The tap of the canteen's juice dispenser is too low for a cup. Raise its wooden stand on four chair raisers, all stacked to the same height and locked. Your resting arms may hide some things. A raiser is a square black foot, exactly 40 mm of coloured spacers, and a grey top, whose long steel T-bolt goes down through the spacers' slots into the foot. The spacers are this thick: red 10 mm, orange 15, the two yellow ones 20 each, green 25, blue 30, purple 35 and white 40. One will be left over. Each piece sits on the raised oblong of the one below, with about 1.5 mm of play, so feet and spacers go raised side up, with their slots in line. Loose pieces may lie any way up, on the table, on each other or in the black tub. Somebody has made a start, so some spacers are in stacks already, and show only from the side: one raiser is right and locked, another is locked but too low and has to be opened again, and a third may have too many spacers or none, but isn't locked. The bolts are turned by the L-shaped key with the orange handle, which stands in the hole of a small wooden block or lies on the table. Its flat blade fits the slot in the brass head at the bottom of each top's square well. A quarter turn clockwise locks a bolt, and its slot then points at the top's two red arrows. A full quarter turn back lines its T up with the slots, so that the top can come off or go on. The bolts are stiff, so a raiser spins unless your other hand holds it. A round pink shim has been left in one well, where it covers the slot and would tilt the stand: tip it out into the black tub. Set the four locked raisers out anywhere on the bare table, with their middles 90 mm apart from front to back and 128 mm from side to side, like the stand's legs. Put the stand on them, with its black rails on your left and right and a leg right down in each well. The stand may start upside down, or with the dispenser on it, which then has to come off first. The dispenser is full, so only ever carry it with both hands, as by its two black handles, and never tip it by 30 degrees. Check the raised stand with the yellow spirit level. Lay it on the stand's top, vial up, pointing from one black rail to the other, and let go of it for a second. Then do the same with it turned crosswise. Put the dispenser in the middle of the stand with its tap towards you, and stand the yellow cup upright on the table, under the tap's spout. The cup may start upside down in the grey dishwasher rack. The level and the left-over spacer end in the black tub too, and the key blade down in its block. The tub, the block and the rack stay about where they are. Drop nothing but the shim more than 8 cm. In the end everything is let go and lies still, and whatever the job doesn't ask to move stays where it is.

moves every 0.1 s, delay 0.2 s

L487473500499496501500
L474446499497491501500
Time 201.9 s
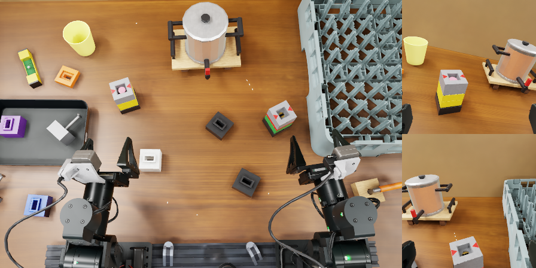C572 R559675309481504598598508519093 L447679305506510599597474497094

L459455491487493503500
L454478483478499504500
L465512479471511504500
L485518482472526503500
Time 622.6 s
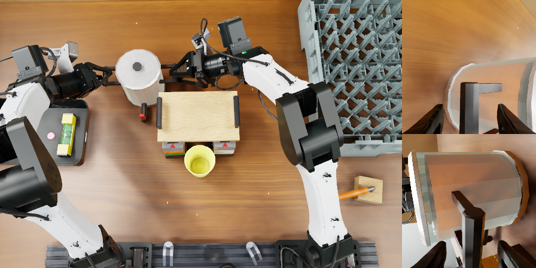C572 R478702355408538493538592504044 L434702356557561555570429506044

hold
hold
hold
R500500500500500500460 L500499501500500500460
R500500500500500500460 L500499501500500500460
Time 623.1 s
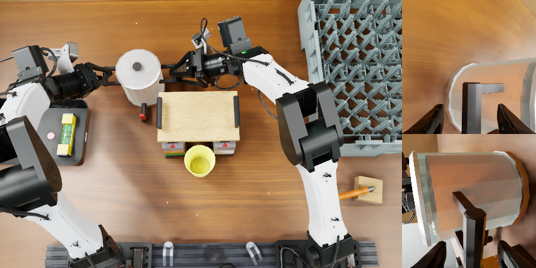C572 R478702355408538493538592504032 L434703356557561555570429506032

R500500500500500500480 L500499501500500500479
R500499500501500500485 L500499501500499500486
R500499500501500500485 L500499501500499500486
R500500500501500500485 L499499500500499500486
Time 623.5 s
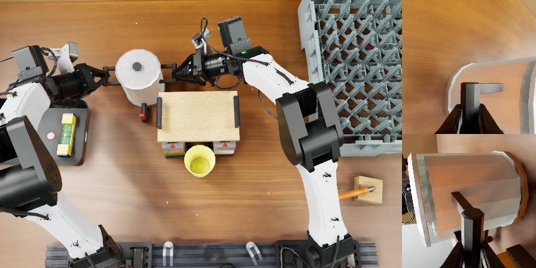C572 R478702355408538493538592503015 L434702356557561555570429505015

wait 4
R500490501 L499489502501499501490
R499480501503500501490 L498479504502500501490
R499469502504500501490 L498468505503500502490
R499458503505500501490 L497457507505499502490
R500441503507500502490 L497441507507500502490
R501425504510500504490 L498425507509500502490
R501409503512499505490 L498410508512500502490
R501394505515499506490 L498396511516500501490
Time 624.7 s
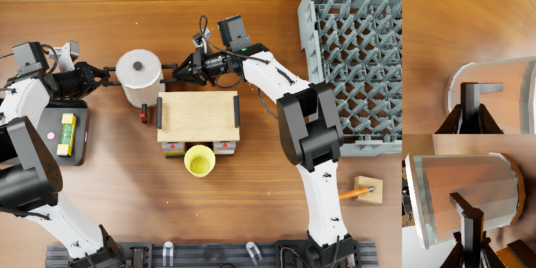C572 R479701354410542491542591495015 L435701354556566550571431512015

R501382507519499508490 L499385514520501501490
R502376505520498510490 L501380513522503500490
R503379501518497510490 L502383509521503499490
R504384497517497510490 L503389505519503499490
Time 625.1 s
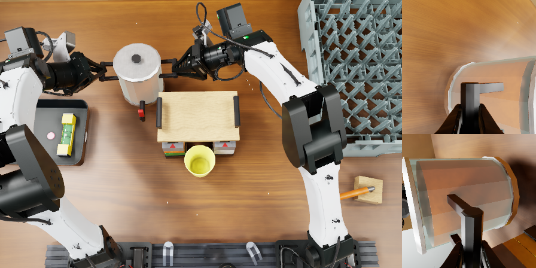C572 R479686356411545492545589494015 L435685355554569548572433515015

R505395494515497509490 L504399502518503498490
R506402492515497509490 L505406500517502498490
R506416490513497509490 L506421497515502497490
R507428489510497508490 L506433494513502497490
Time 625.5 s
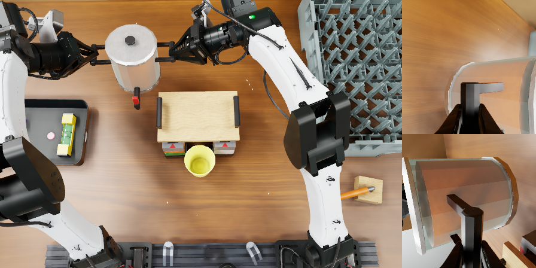C572 R479672356411545492546589494015 L435670356554569548572432514015

R506436488510496508490 L506441494513502496490
R505439491512497509490 L505444497514502497490
R503441493513496510490 L503444499516502498490
R503442493512496510490 L503445499516502498490
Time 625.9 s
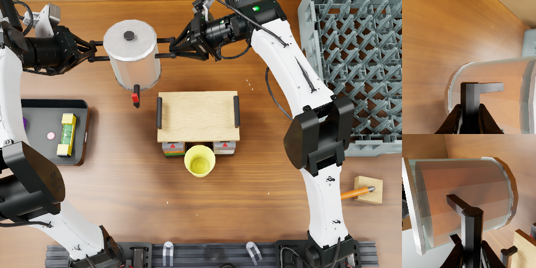C572 R480669355412547492547588492015 L436668355555569547571432516015

R503442493512496510490 L503446499515502498490
R503443492512496510490 L503446499515502498490
R502447491511496510490 L503450498514502498490
R502455490509496509490 L504459496512502497490
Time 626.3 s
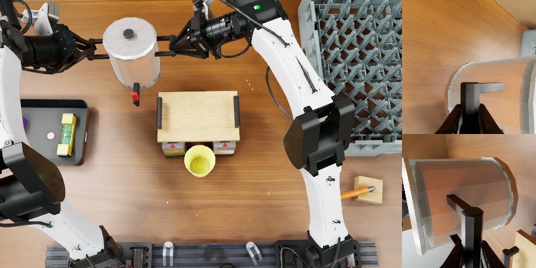C572 R480665355411546494546589496015 L436664355555568549572432513015

R502464490506496508490 L504469498509502497490
R502475491503496506490 L503482499506502496490
R500486493499497505490 L502494501503502496490
R499493494498497504490 L501502501500501496490
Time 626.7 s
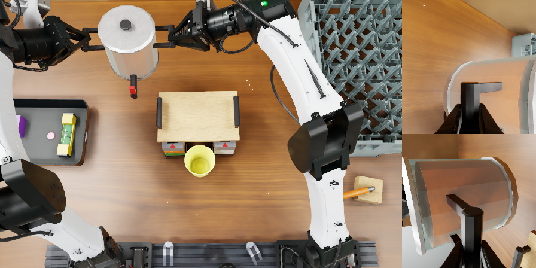C572 R481657355410543497543590504015 L437654354555563555573432506015

R499497495497498503490 L500504502
R499498496497499502490 L500505502
R499499497 L500506502
R498500497 L500506502
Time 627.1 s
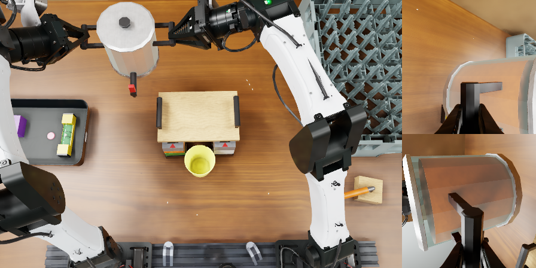C572 R481655354409540494540592505015 L437653354557561555571430504015

R498501497 L500506502
R498502498 L500507502
R499503498 L500507501
R499504499 L500507501
